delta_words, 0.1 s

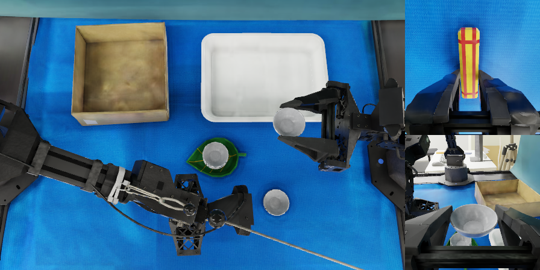R 149 587 196, -99 0 12, 12 1 99, 53. L -29 781 50, -1 100 0, 4 0 -100, 21. Camera 798, 0 96 28, 100 0 0

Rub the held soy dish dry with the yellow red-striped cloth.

R right 0 tipaway 0 close 41 L right 2 up 22 away 1 tipnear 1 tipright 3 close 21
